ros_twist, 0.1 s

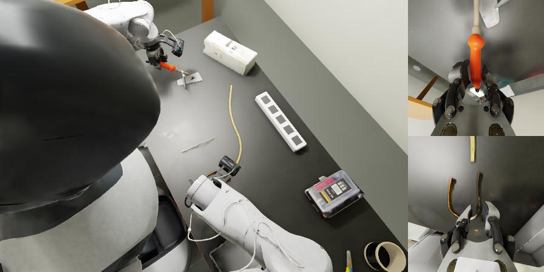R 297 -68 28, 27 13 -95, 39 -92 -2, 23. L 351 515 74, 10 -4 -99, -59 -81 -3, 24. Camera 161 -199 970, 19 34 -92, 87 -50 0

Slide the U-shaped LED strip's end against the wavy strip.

right_twist: {linear: {x: -0.007, y: -0.002, z: -0.010}, angular: {x: 0.00, y: 0.00, z: 0.00}}
right_gripper: {position: 0.024}
left_twist: {linear: {x: -0.003, y: -0.001, z: -0.007}, angular: {x: 0.00, y: 0.00, z: 0.00}}
left_gripper: {position: 0.000}
